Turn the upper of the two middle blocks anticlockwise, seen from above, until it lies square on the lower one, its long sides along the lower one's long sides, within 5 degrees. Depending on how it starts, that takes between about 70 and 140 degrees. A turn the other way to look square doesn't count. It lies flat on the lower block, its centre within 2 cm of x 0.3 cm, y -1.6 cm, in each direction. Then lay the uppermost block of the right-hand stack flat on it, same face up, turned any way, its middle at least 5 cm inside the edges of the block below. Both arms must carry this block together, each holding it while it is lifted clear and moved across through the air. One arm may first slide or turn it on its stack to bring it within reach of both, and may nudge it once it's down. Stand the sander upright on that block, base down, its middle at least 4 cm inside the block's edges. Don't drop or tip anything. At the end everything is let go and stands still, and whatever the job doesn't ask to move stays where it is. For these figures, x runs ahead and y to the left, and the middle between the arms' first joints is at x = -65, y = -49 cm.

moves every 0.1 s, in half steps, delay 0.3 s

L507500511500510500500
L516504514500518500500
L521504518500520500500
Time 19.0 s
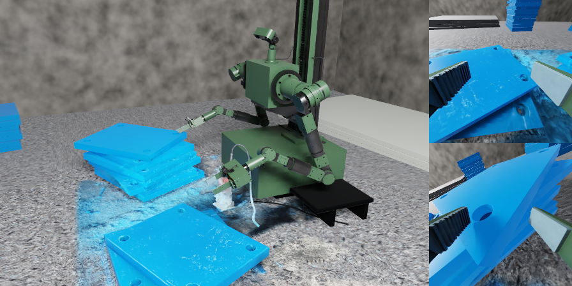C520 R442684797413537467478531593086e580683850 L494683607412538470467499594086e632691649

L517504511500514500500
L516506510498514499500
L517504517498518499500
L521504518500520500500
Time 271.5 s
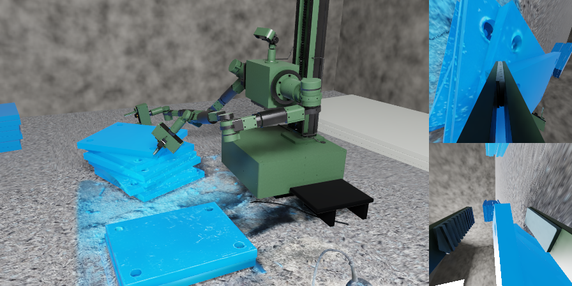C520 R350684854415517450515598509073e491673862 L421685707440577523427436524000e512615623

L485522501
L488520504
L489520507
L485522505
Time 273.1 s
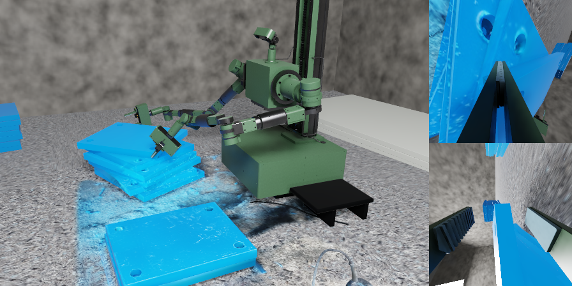C520 R350684854415517450515598509073e491673862 L419689708439577520427436523000e512620627

L522492515502498501500
L524492517502496501500
L524494515e511534506
L515494512e512540507
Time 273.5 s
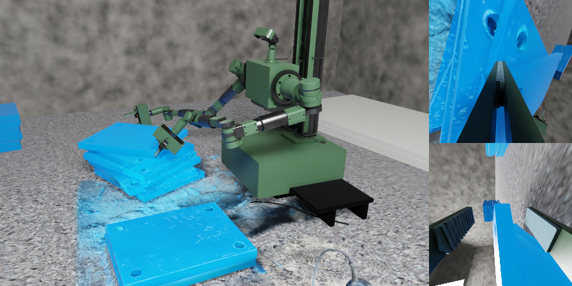C520 R350684854415517450515598509073e491673862 L423687709439577519426436521000e514624626

L514498514503498499500
L518496515
L516494514
L516494514503500499500e511536510
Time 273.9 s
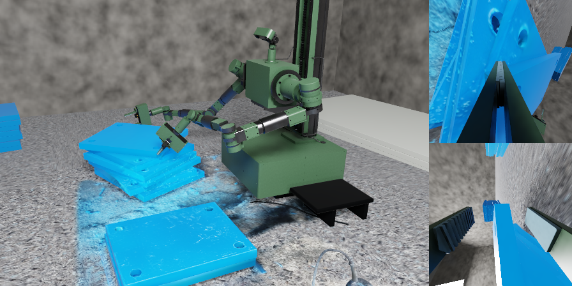C520 R350684854415517450515598509073e491673862 L426686710438577517426436520000e515628627

L515494512e514544514
L516498514503498499500
L512498513
L505498508
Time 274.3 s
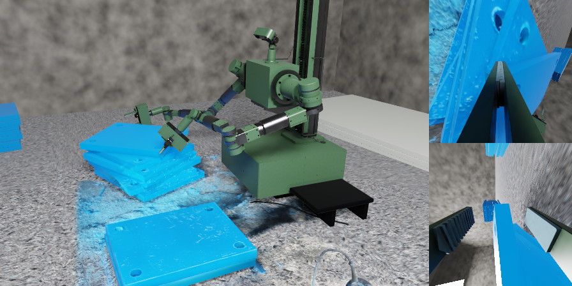C520 R350684854415517450515598509073e491673862 L428685711438577517425436519000e516631627

L501500503e512526502
L500500500e514532503
L500500500
L499500497
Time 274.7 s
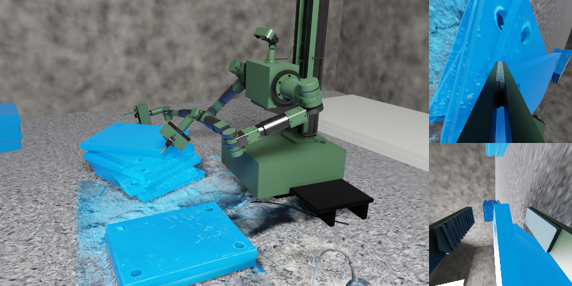C520 R350684854415517450515598509073e491673862 L429685712438577516425436519000e517635628

L498500495
L498500495
L498500495e507514498
L496500492e507516498
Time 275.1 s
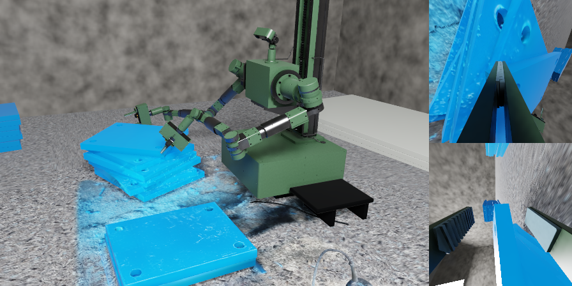C520 R350684854415517450515598509073e491673862 L429685712439577518425436518000e519638629

L496502492500502500500
L496500492
L498500493
L499500496
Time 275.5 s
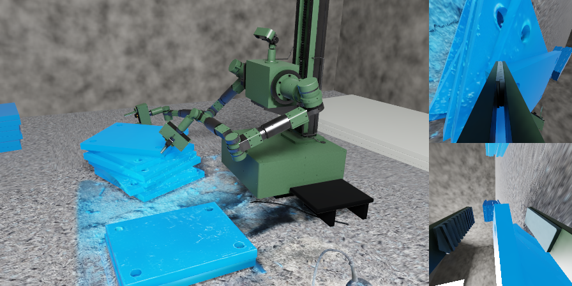C520 R350684854415517450515598509073e491673862 L429684712439577519426436519000e519639628

hold
hold
hold
R492502493 L503498497501500503500
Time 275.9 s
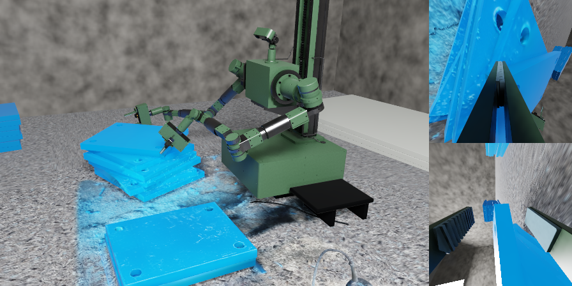C520 R350684854415517450515598509073e490673861 L429685710439577519426436519000e520640627

R486504486 L507498492502500505500
R483504483 L516498487502502507500
R482502485 L519496483502502511500
R489500490 L513498488502500507500
R489500490 L511502498502502513514
R488504487 L512502507504504523510e541558492
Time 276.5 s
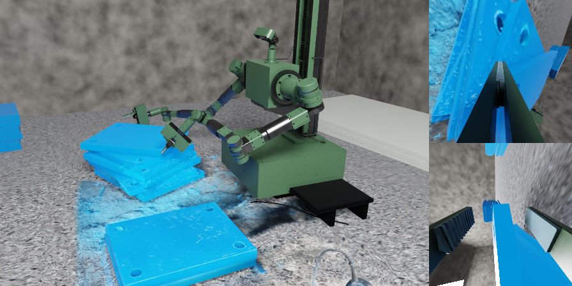C520 R347685851415518450515598509073e488673860 L431684709436574521429433519000e522642624

R489502490 L511506504503502516500e539556499
R491502490498500499495 L511506504503502514514
R489502490500500500495 L509500503504504518515
R489502490 L509504499504504518505
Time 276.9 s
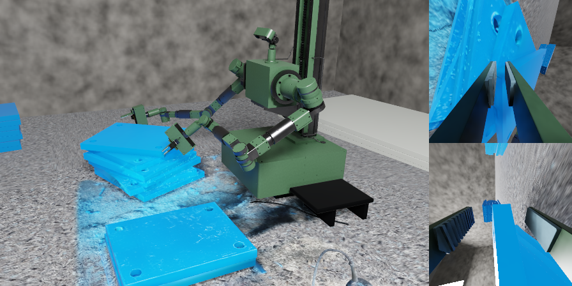C520 R345686849415517450515598509073e486672858 L434685709428565524437424518011e529650620

R489500490 L507506505504502518515e550558510
R491502490 L504506508503502516515e551562519
R492502493 L505510510503502514505
R492502493 L502506507503502514500
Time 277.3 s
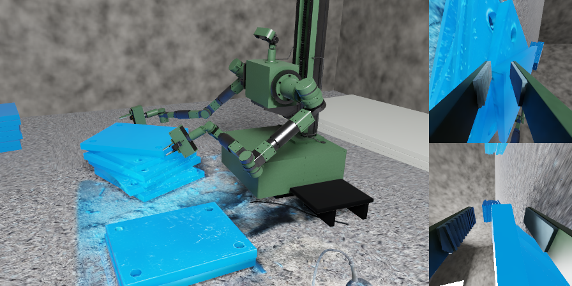C520 R342686847415518450515598509069e484671857 L435684709420553527450415518036e536659620

R495500496 L503506503502502507500
L501506503502502507514e531530515
L500504506502502511514e541540521
L504508508504502512500
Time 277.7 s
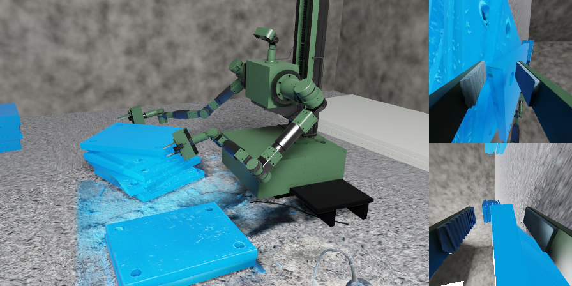C520 R341687846415517450515598509069e482670856 L436684711416546530458411517041e543667622

L502506507503502514500
L502506505502502511500
L501506504501502509508
L495504502501500509508e535530528
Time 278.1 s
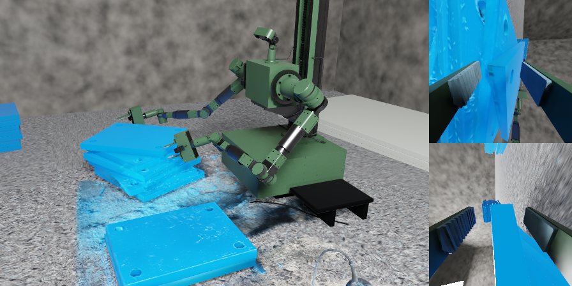C520 R341687845415517450515598509069e482670855 L436685713413537532467407516055e551673625

L495506502503500510500e539534533
L497508508504502508500
L497508503502502507500
L496506501501502509500e529522526
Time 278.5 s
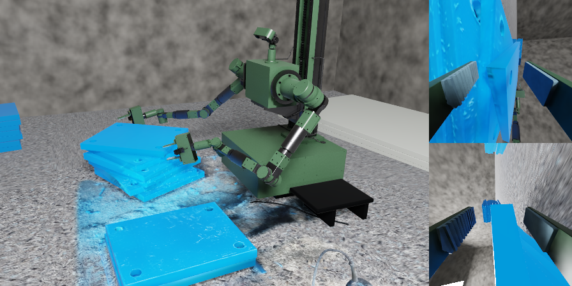C520 R341687845415517450515598509069e482670855 L435686713411531533473405516063e556677628

L497504501e523518523
L501504503
hold
hold
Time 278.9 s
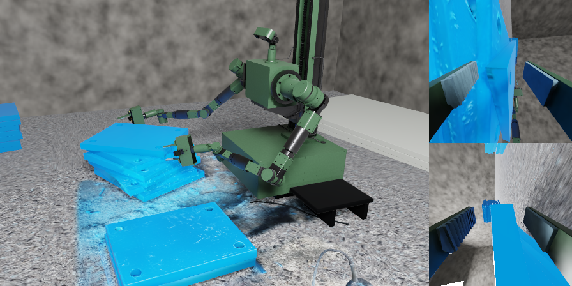C520 R341687845415517450515598509069e482670855 L434687714410525535479403515063e561681632

hold
R493502495500500500495 L493502502
R488504491500500500495 L487504502
R486502491 L485504501
R488502493 L485502501
R489502494 L487502502e498502516
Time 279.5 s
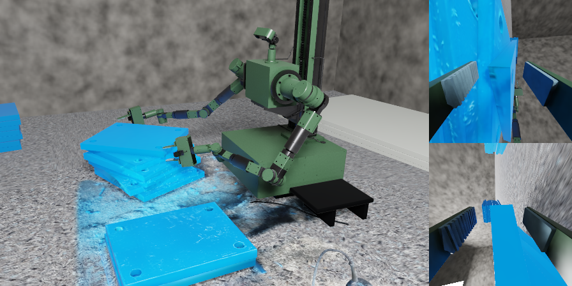C520 R340687845415518450515598509066e481670855 L433688714410525535479403515063e561682634

R493502495 L493502502e503504516
R493500495498500499495 L495502502503500499493
R491502495500500500495 L493502502501500498493
R491502495 L493502502
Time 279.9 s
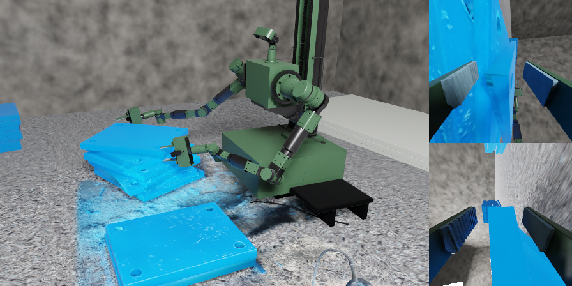C520 R338688844415517450515598509065e479668854 L430687713409524534480403515063e560682635

R493500495 L495500502
R493500495 L495502502
R493500495 L495500502e502504513
R493502495 L495500502e502504513
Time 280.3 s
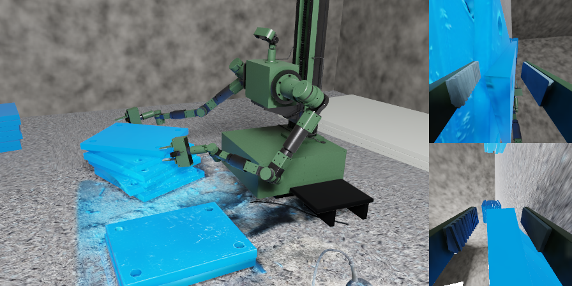C520 R336688843415517450515598509061e477667853 L429688714410525534479403514058e559682637

R493502495 L495502502
R493500495498500499495 L493502502
R492500497500500500495 L495502502
R491502495 L495502502
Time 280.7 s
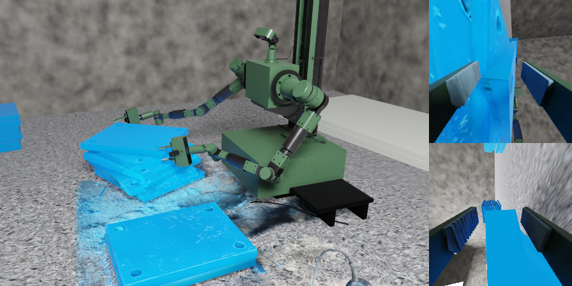C520 R335688842415518450515598509061e476666852 L428688715410525535479403515058e559682638

R491502495 L495502502
R494500498 L495500502
R498498499498500499460 L497500501500500500460
R500500500498500499460 L498500499500500500460
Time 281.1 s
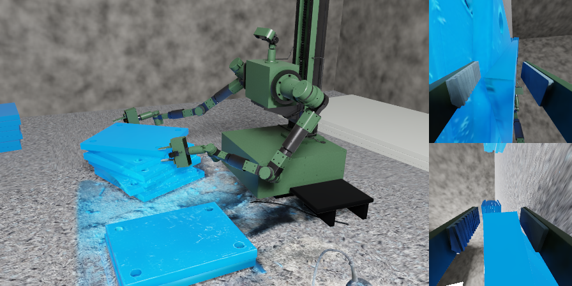C520 R333689841415518450515598509057e474665852 L427690715410525535479403515058e559682639

R500500500500500500460 L500500500500500500460
R498500499500500500460 L500500500500500500460
R498500499500500500460 L498500499500500500460
hold
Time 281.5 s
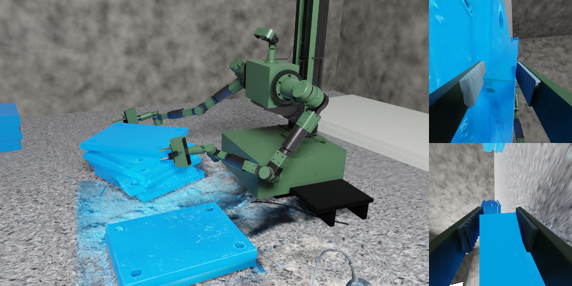C520 R333689841415518450515598509044e474664851 L427690716410525535479403515042e558682639

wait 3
R500498500
L500498500
R500496500 L500496500
R500494500 L500494500
R500494500 L500492500
R500492500 L498492499
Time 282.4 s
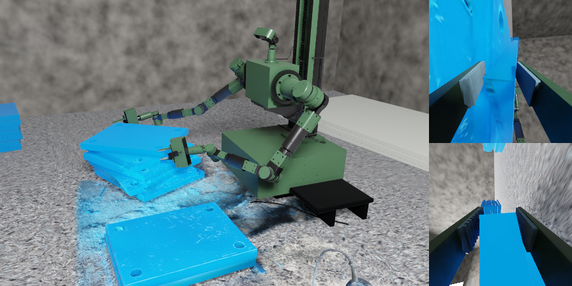C520 R333689841415518450516598509044e474664852 L427690716410525535478403515042e558682639

R500492500 L500494500
R500490500 L500492500
R501490498 L498490499
R501490498 L499490502
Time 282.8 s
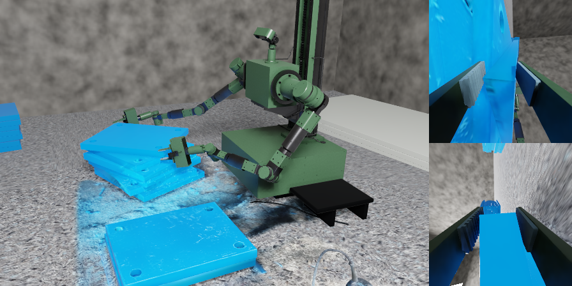C520 R333689841415519451516598510044e474665851 L427690716410526535478404515042e558681639

R500488500 L500490500
R501488498 L500488500
R499488497 L498490499
R499488497 L497490501
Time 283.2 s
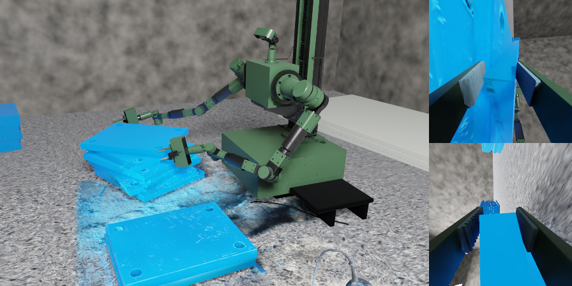C520 R333689840415520451517598510044e474665852 L427690715410527534477404515042e557681638

R499490497 L499490502
R499490497 L499492502
R499488497 L499492502
R500490500 L499490502
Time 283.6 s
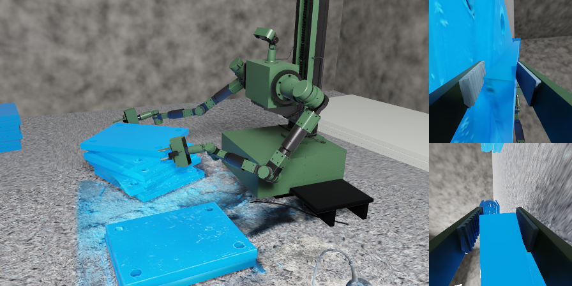C520 R333690840415520451518598511045e474665852 L427690715410528534476404515043e557681638

R500492500 L499492502
R499492497 L499494502
R499492497 L499496502
R500492500 L499496502
R500494500 L499494502
R498492499 L499494502
R499492497 L499494502
R501492498 L501496503
R500492500 L501496503
R500492500 L499496502
R498492499 L499496502
R500492500 L501496503
R500492500 L501496503
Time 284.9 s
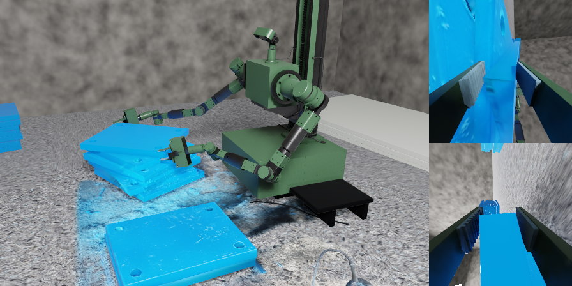C520 R333690840415520451518598510045e475665851 L427690714410528534476404516043e557681638

R502492501 L499496502
R504494501499502502490 L501496504
R505494504 L501496503
R507492505 L501496503
R509492505 L501496504501504503490
R511494506499502502490 L501496504
R512494509 L501496503
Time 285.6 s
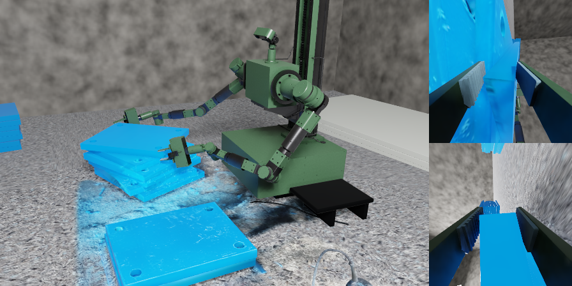C520 R334689840415520451517598510045e476667851 L427690714410528533476404516043e557681638

R512494509499502502490 L503496503500504500490
R514492509499504502490 L503496503
R516494510 L501496503502504501490
R517494511498504499490 L501496504502506501490
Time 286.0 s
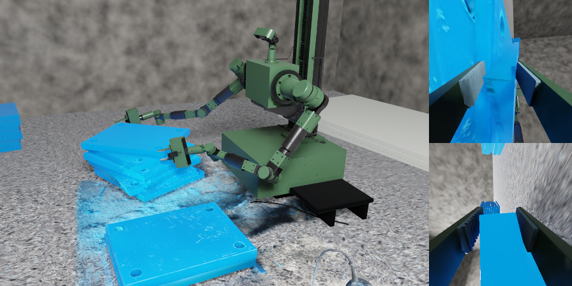C520 R337689842414520453517598510044e479669852 L427690714410527535477404516043e557680636

R517494513 L502496505
R517494513497504501490 L501496503499504502490
R517494513 L502496505500506500490
R517494511499504502490 L501496503
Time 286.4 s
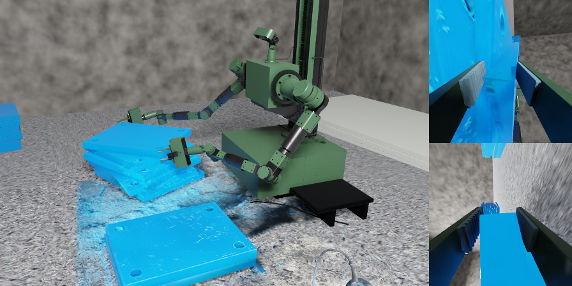C520 R340689844413520455518598510045e483672853 L427690714411528537477404516042e556680634

R517492511 L501496503499504502490
R517494511500504500490 L501496503501506503490
R517494513 L501498503502506501490
R517494513497504501490
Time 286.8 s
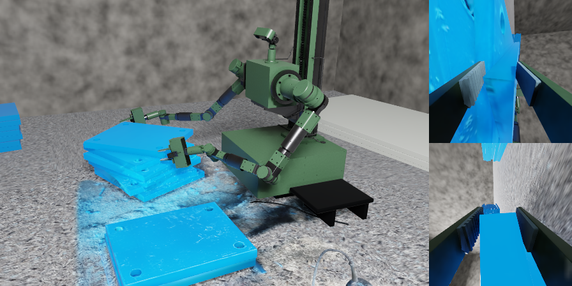C520 R343689846412520457517598509044e488675854 L427690714412528539477404517043e555678632

R517494511497504501490 L501496503500504500490
R517494511499504502490 L503496503500506500490
R517494511500504500490 L501498503500506500490
R517494511498504499490 L501498503499506502490
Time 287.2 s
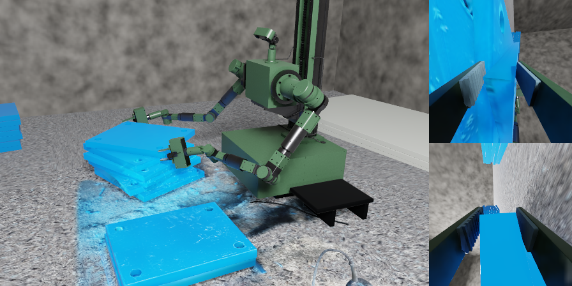C520 R347689848411520459518598509044e493677855 L427690714413528541478404517042e555678630

R517494511497504501490 L502496501
R520494509497504501490 L502496501502506501490
R519494511499504502490 L501498503502506501490
R517494511500504500490
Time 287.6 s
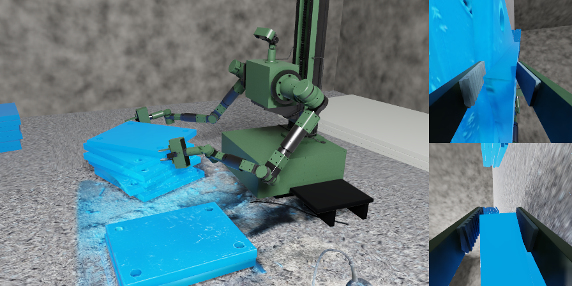C520 R351689850410520461518598509045e497679856 L427690714414528544478404518042e554676628

R518494509498504499490 L502496501500504500490
R518494509497504501490 L502496501500506500490
R518494509499504502490 L500496500500506500490
R518494509499504502490
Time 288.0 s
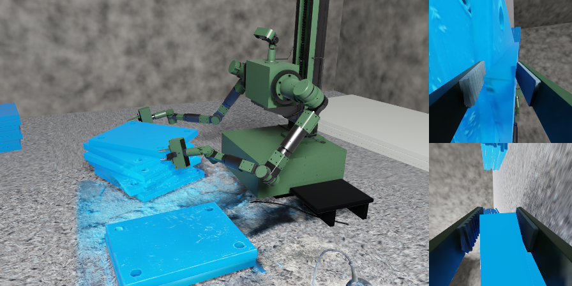C520 R355689852409520464519598508045e502682857 L428690714416527546479404518042e553675626

R520494509497504501490 L502498501499506502490
R520494509498504499490 L502498501501506503490
R518494509498504499490 L500496500502506501490
R518492509499504502490 L502496501
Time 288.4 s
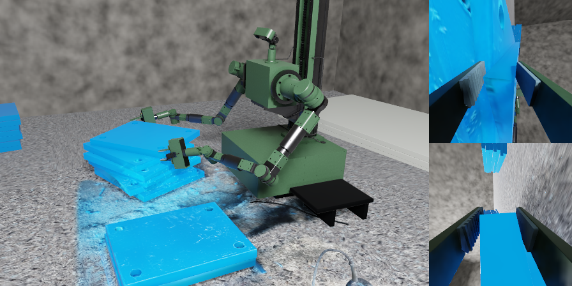C520 R359689854408520467518598508044e507683857 L428690713417528549479404519042e552673623

R519492507499504502490 L503496499500504500490
R519494507499504502490 L501498498500506500490
R519494507497504501490
R511494504
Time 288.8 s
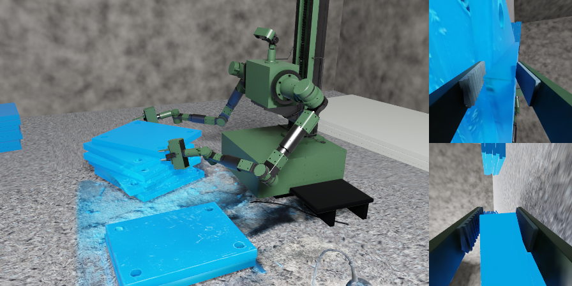C520 R363689855407520469519598507044e511685858 L428690713418527551480404519042e551672621

R509494503500504500490 L502496501500504500490
R512492502 L503496499
R512494502
R511494504497502501490 L500498500501504503490
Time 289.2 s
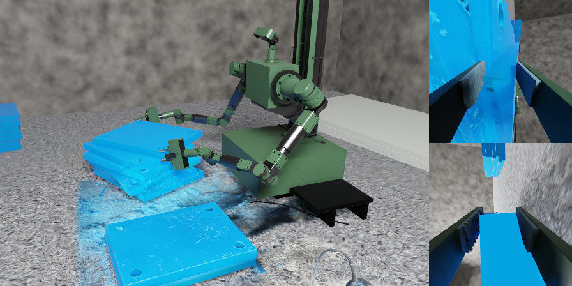C520 R366689856406520471519598507045e515686858 L428690713420528553480404520042e550671619

R511492504 L500496500
R511494504497502501490 L501496498
R508494501 L503498499500504500490
R506492500499502502490
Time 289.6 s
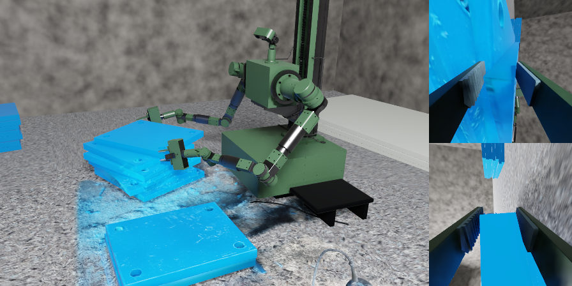C520 R368690857406520473519598506045e518686858 L428690712420527554481404520042e549670618

R506492502
R508494503499502502490 L501498498
R508492503
R508492503498502499490 L500496500500504500490
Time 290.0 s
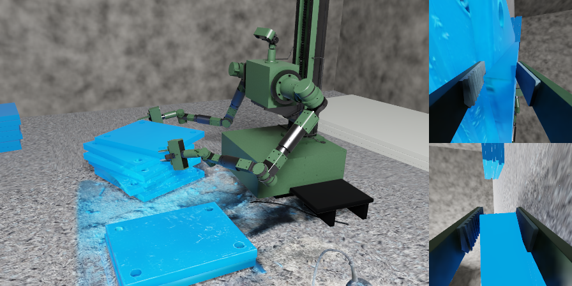C520 R370689857406520473519598506044e520687858 L428690712421527555481404520042e549669617

R508494501 L500496500
R508494501499502502490 L501496498
R506492502 L501498498
R508492501499502502490 L501498498502504501490
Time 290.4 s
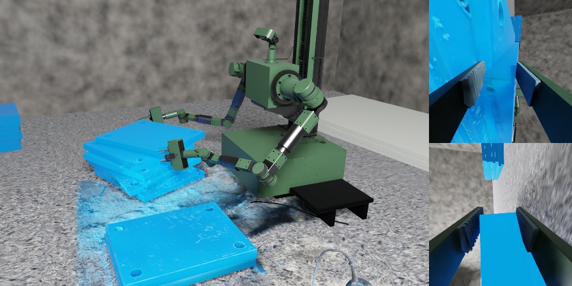C520 R371690858406520474519598506045e521687858 L428690712422528556481404520042e548668616

R506494500
R504494501
R504492501 L501496498
R504492501497502501490
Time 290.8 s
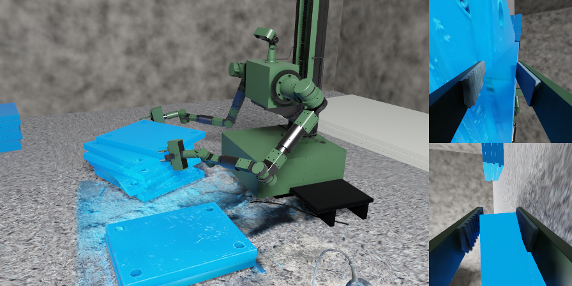C520 R373689858405520476519598506044e523688858 L428690711422527557481404520042e548667615

R502494501
R500494500
R500492500
R499492502
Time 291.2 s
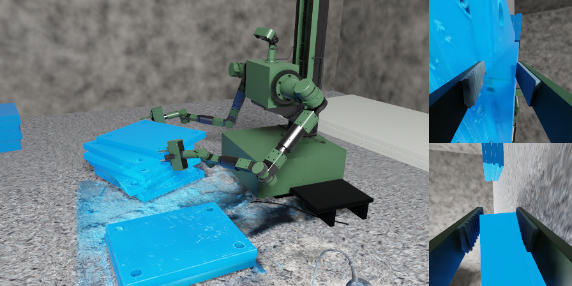C520 R374689858405520476519598506044e524688858 L428690711422527557481404520042e548667614

R500494500
R500492500
R499492502
R499494502
R500492500
R500492500
R499492502
R499492502
R498494499
R500494500
R499492502
R500492500
R502492501
R504492501
R504492501500502500490 L501498498500504500490
R506494500
R510494502497502501490 L499496497
R512492502497504501490 L499496496
R515494501 L501498496500504500490
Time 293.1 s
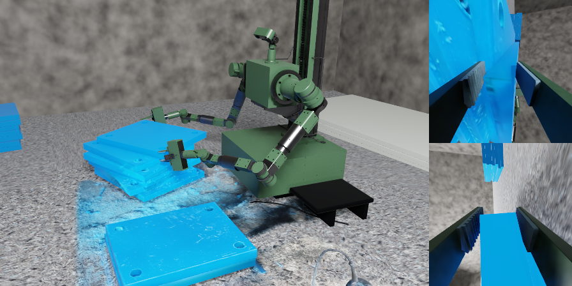C520 R375690858405520477520598506045e526688858 L428690711423527558481404521042e547666614

R515494501499504502490 L501498496
R516492502 L500496494502506501490
R520492499497504501490 L500496494502506501490
R522494499497506501490 L499496491
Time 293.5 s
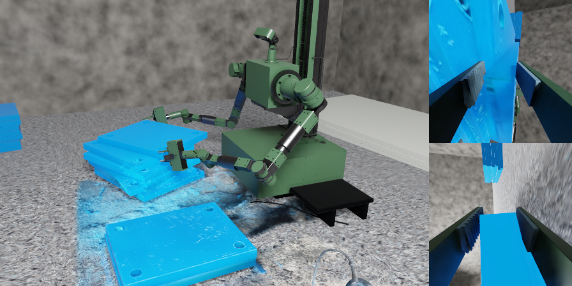C520 R378690858404520479520598506045e529689857 L428690710424528559481404521042e547665612

R522494499 L499496491500504500490
R522494499497504501490 L501496492500506500490
R522494497497504501490 L500496489500506500490
R522494497499506502490 L500496489502506501490
